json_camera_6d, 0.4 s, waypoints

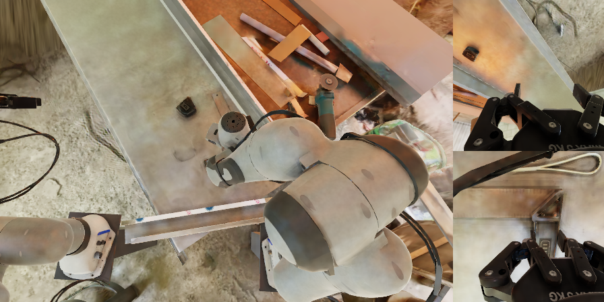R 17 16 976, 0 28 96, 38 89 -26, 40. L -543 -135 639, 3 -19 98, -100 -9 1, 88. Camera 955, 0 -28 -96
{"right": {"position": [0.017, 0.016, 0.976], "rotation": [0.924, -0.366, 0.108, 0.382, 0.887, -0.259], "gripper": 0.040}, "left": {"position": [-0.543, -0.135, 0.639], "rotation": [-0.086, 0.977, 0.197, -0.996, -0.091, 0.014], "gripper": 0.088}}

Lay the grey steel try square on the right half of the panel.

{"right": {"position": [0.017, 0.014, 0.974], "rotation": [0.921, -0.373, 0.110, 0.389, 0.884, -0.258], "gripper": 0.058}, "left": {"position": [-0.543, -0.135, 0.639], "rotation": [-0.086, 0.977, 0.197, -0.996, -0.091, 0.014], "gripper": 0.088}}
